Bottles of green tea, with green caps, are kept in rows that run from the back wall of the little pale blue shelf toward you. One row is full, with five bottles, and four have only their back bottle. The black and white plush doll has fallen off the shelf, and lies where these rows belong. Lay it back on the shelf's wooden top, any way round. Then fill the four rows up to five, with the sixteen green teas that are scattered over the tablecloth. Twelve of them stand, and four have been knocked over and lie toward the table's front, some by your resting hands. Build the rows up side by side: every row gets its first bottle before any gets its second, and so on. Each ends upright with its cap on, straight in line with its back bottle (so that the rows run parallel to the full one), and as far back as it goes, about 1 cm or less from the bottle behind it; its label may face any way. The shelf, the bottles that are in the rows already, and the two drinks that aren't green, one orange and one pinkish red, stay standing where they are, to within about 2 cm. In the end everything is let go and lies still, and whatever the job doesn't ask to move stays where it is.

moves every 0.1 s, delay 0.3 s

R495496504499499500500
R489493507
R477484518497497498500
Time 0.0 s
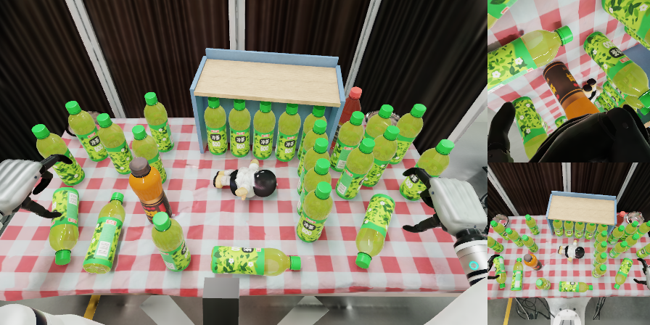C551 R591636335436563544505447584104e615572255 L403633339563570533509451587102e382562264

R468478527494495497500
R460472534494493498500
R458473536493493497500
R455473537492494496500
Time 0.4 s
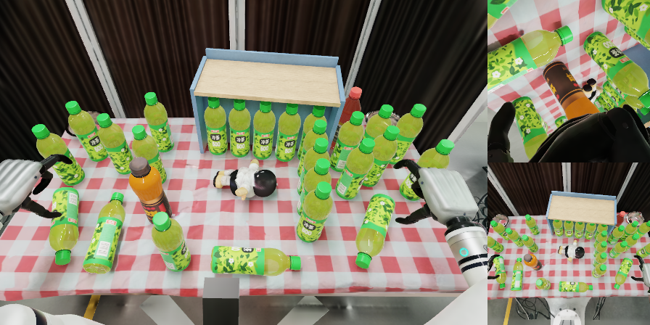C551 R585632340436566539502450587104e615567260 L403633339563570533509451587102e382562264

R453473537491494496500
R449476534491494496500
R448478532491495496500
R442488525490496496500
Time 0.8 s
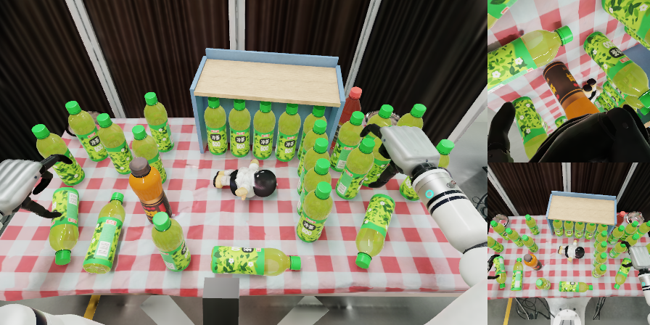C551 R568622355438574526491460591104e613554274 L403633339563570533509451587102e382562264

R439495520491497496500
R439514512491499497500
R445527509491500496500
R453542503490501496500
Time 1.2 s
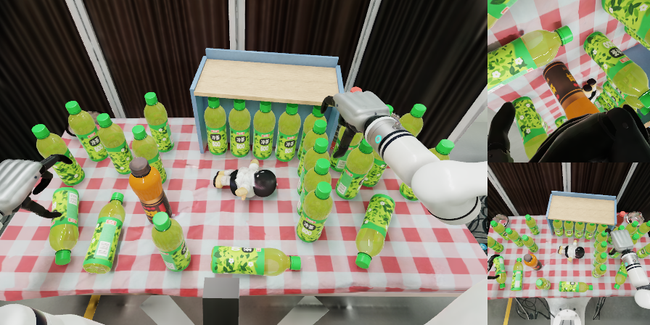C551 R547616367443582512483474595104e601543292 L403633339563570533509451587102e382562264

R461549501491502496500
R472553497492503496500
R479551496494502496500
R489537497496501497500
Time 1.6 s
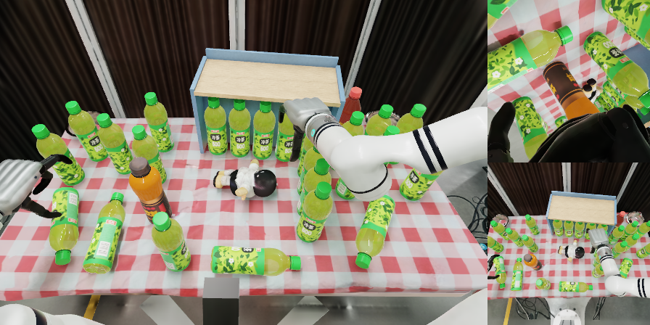C551 R526628370448586501482488598104e582549307 L403633339563570533509451587102e382562264

R493524498497501499500
R497511500
R499504499
hold
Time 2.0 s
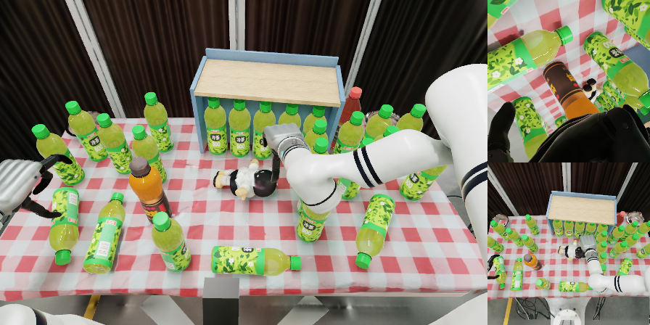C551 R519646369452588496485496599104e570560312 L403633339563570533509451587102e382562264

hold
R499507499
R497514499
R495527497498500499500
R495536497497501498500
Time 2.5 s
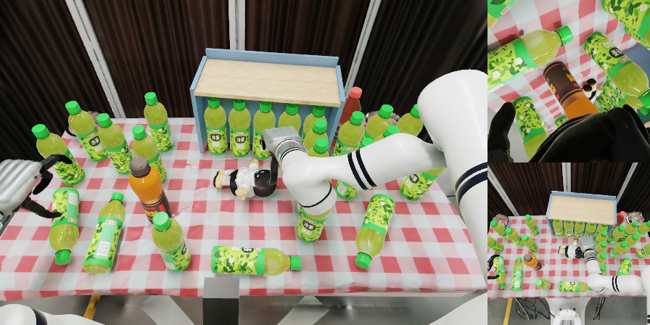C551 R518648369452588495485497599104e568562312 L403633339563570533509451587102e382562264

R496534497
R497528498
R500519499
R500514499
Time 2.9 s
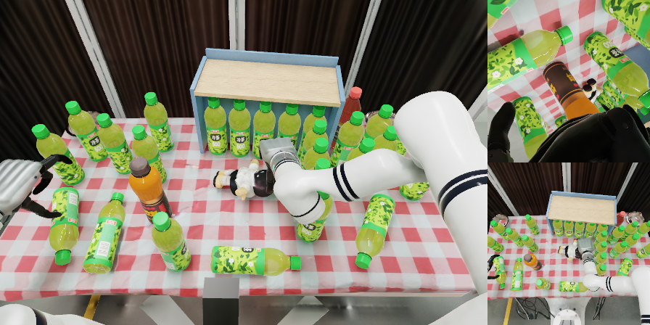C551 R516658368454588494486499599104e564569311 L403633339563570533509451587102e382562264

R500507500500500500460
R500504498499500500460
R500502498499500500460
R500502499499500500460
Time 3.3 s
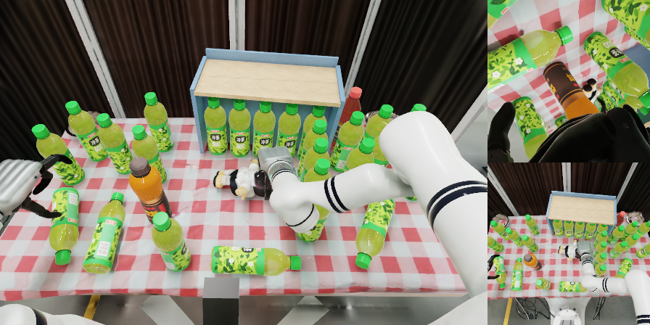C551 R516665368454588494486499599092e562575310 L403633339563570533509451587102e382562264

R500502499499500500460
R500501499500500500460
hold
R500502498
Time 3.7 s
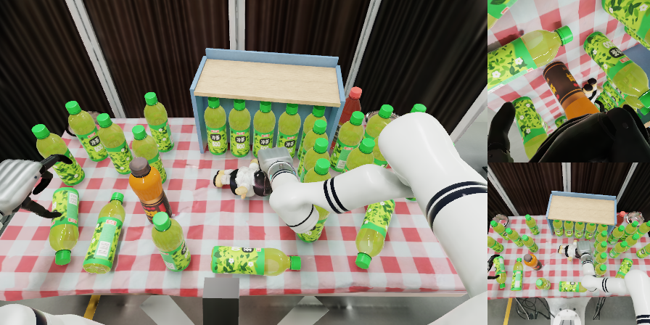C551 R516666368454588494486500599069e562575310 L403633339563570533509451587102e382562264

R500502498
R500501498
R500496499
R500491499
R500479500
R499468503
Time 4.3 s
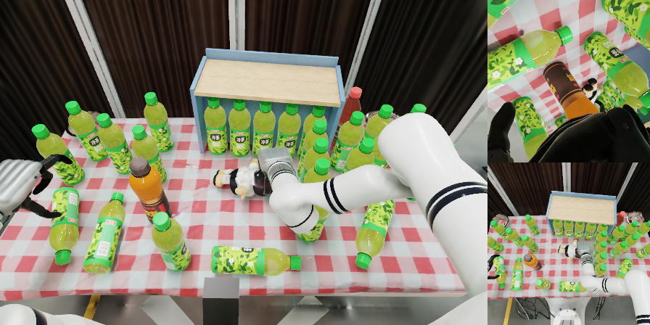C551 R516666368454588494486499599069e562575310 L403633339563570533509451587102e382562264

R500469506502500501460
R500476505501500501460
R500486504501500500460
R499492504
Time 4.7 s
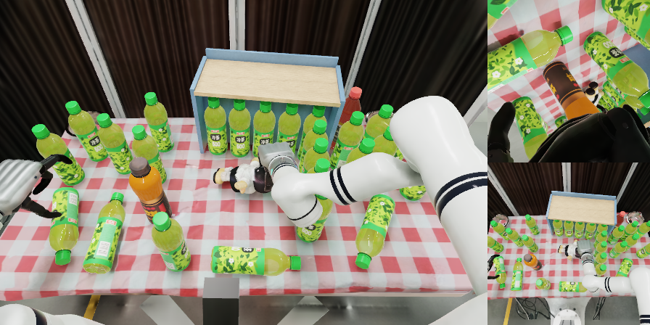C551 R516658367454588492486501599066e564570311 L403633339563570533509451587102e382562264

R499496503
R500496504
R500496504
R500496504
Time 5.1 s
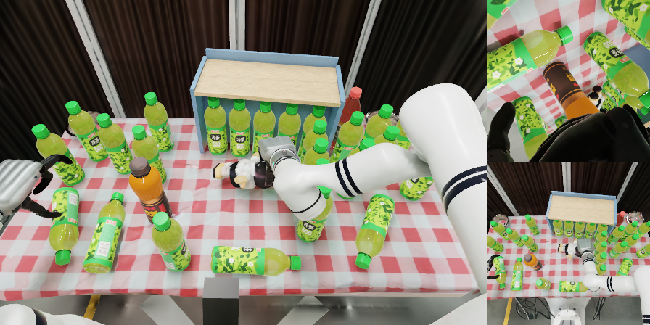C551 R516655367454588492486501599065e565566312 L403633339563570533509451587102e382562264

R500497503
R500498502
hold
hold
hold
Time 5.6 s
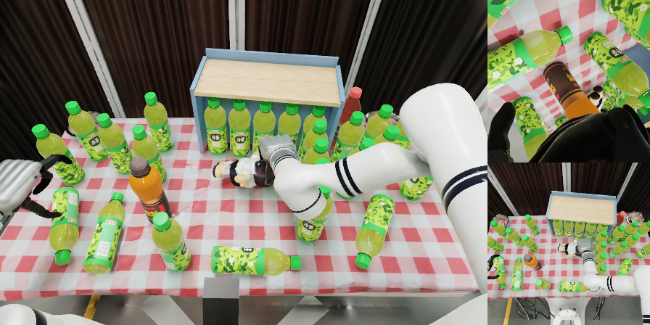C551 R516654368454588493486500599065e565566312 L403633339563570533509451587102e382562264

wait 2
R501492501 L502497502500502502460
R501484501500501500490 L504494505501504504460
R504465499500503500490 L510489511502508508478
R506451496500503500490 L514487515503511512494
R508440496500504500490 L516485518503515514500
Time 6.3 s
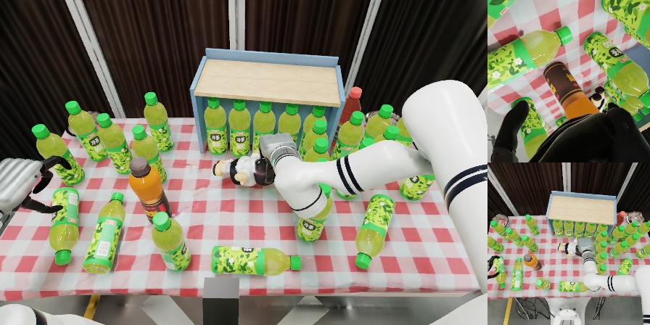C551 R516652368454588494486500599065e566563312 L403632339563571533511451586069e382561265

R509437494500505500490 L517486518503516515500
R509435497500506501490 L516488518504516517500
R510436499500506500490 L516490517504516516500
R512441512501507500490 L515491517504516516500
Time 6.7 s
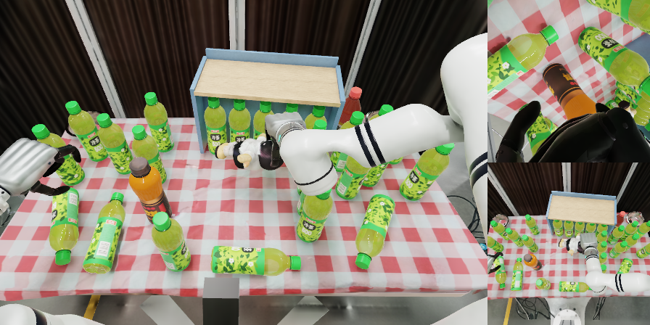C551 R519631367454589495491500600065e569549312 L408627345555580526534451580055e383555271

R513446523501508501490 L515492518504516517500
R515458539500509501490 L516493518503516517500
R515467550500508502490 L516493517503516516500
R516481556500509502490 L516494518504516516500
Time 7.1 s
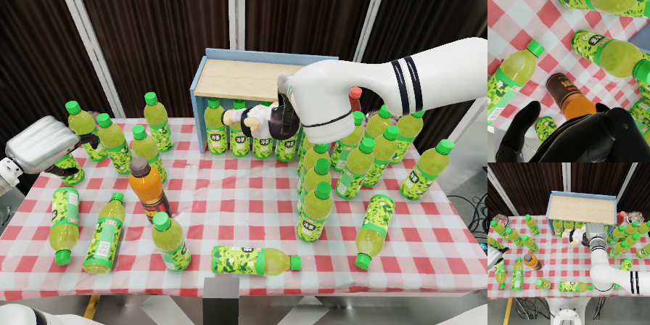C551 R524606369454589500500500600065e571532308 L415622353540590520562458567055e386549279

R515491559500509502490 L516495518504516517500
R512507552499507502490 L517496519504517517500
R510516546500506502490 L518496520504517517500
R506522531499504501490 L518499520503515515500
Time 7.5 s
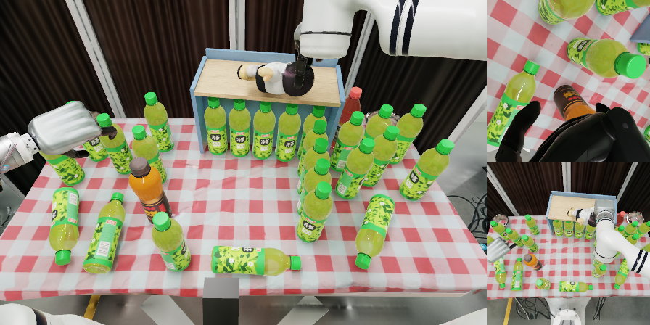C551 R532594391455589506513499599065e568529307 L421620360522596518583472548055e390543287

R502522519 L517501520503513514500
R500519509 L513504514502509510500
R500516504 L510504508501506506500
R500510501500500500540 L504503503500503503500
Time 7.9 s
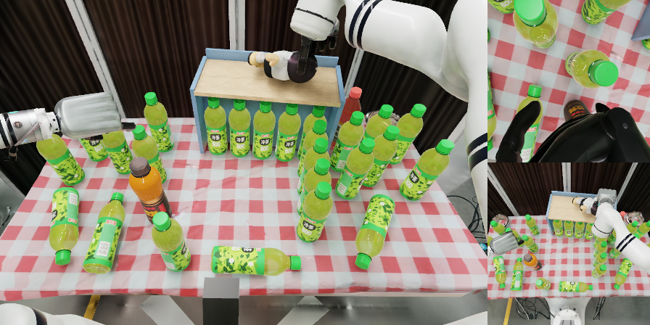C551 R536599407454588510520500598065e560539312 L428619368504598520596491527055e396539295

R501507499499501500540 L502501501
R500507498499500499529 L500501500
R500503499500500499509
R499503499
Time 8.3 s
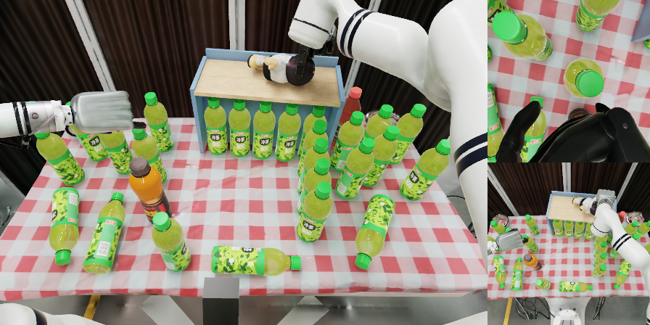C551 R536603410454588510521499598078e558542313 L431619372498598522598498520055e399539298

R499503499
hold
hold
hold
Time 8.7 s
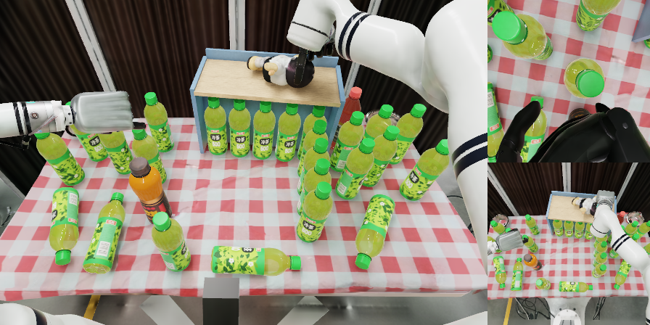C551 R536603409454588510521499598096e557543313 L431620372498598521598498520055e399539299

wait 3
R500492500 L503502503
R500484500 L506503507
R501468500501497500500 L510508513501501501500
R503458498502495499500 L513511517501502502500
R512463490504488496460 L512514512
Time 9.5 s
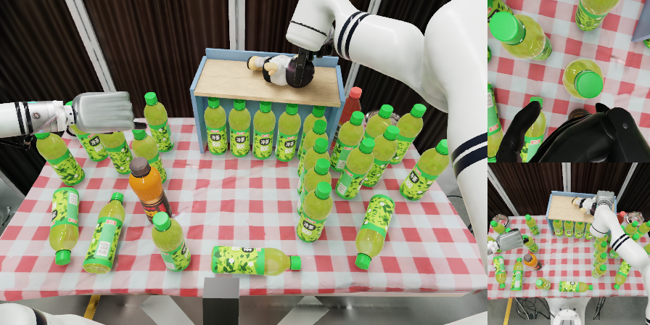C551 R536602409455589509520500598096e558542313 L432620372497598521598498520055e400540299

R520475481506482493460 L507515506
R528488477506480491478 L503514503
R527495476507478490495 L501510502
R524503477507478490500 L499505501500500500460
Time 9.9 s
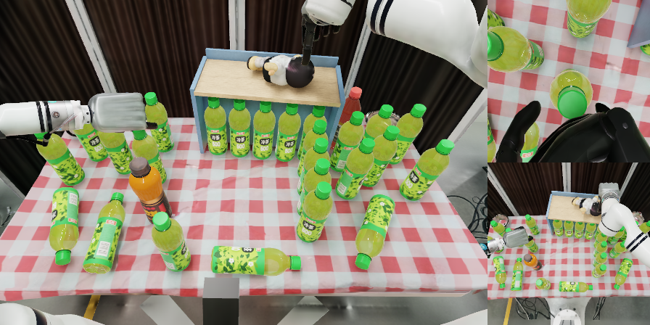C551 R538589406458590507507496600068e567534309 L436625377496597522598500518055e403545303

R522507478507478490500 L499501500500500500460
R520511479506478491500 L500500500501500500476
R520514481506478491500 L500500500501500500476
R518515482506478491500 L499496500500500500476
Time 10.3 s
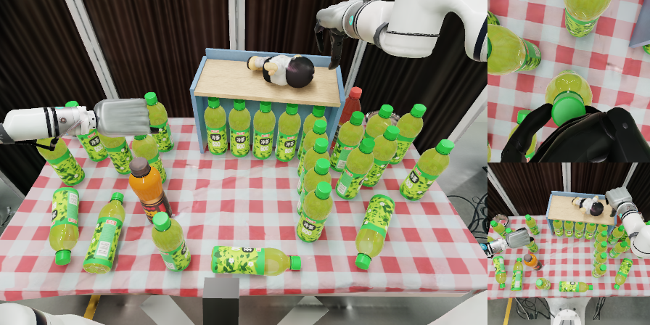C551 R548589397469595504474487596054e589530297 L436629378496598522598500517030e403549303

R517516482507478491500 L499492500
R516517482506478491500 L500483501
R517518482506479491500 L501474503
R517518483506479491500 L501475504
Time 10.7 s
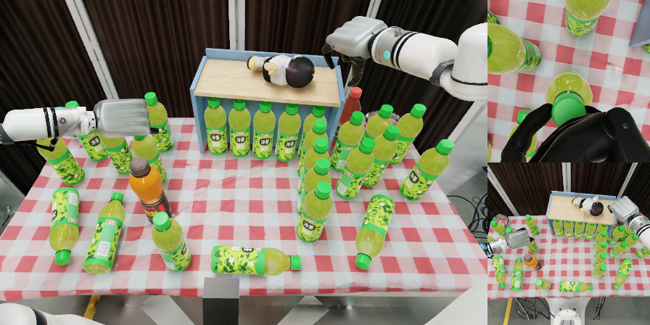C551 R556595389481598505443485581054e604536286 L436629377496598521599501517030e403548303

R516520482506479492500 L500481504
R517522482506479492500 L501489503
R516524481505478492500 L501493503
R516525482505479493500 L502495502
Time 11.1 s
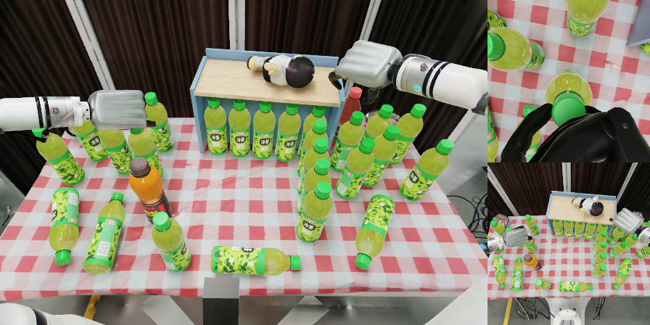C551 R563602382494599511419488558054e611549278 L436622377495598521599501517030e403542303

R515526483505481493500 L501495503
R510520487503487495500 L501495503
R505513492501492498500 L501495503
R502505497501496499500 L502495502
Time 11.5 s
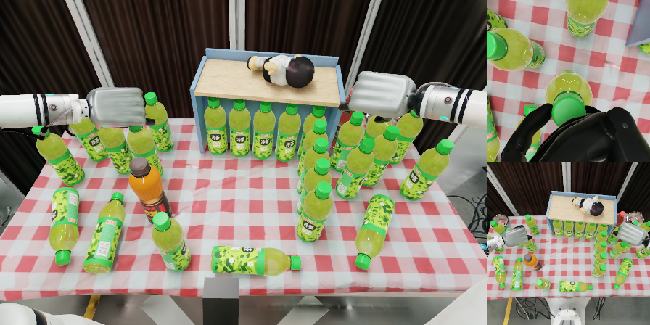C551 R570612375502598519404496529054e612559276 L436621377495598521599501517030e403541302

R500502498 L501496502
L501498501
hold
R502500501
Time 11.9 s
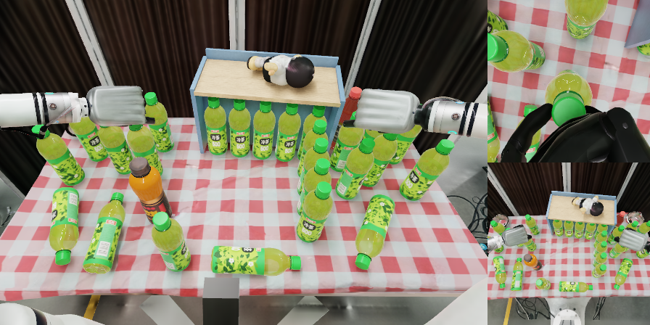C551 R572617372503598522402499519054e610563279 L436620378495598522599501517030e403541302

hold
hold
hold
hold
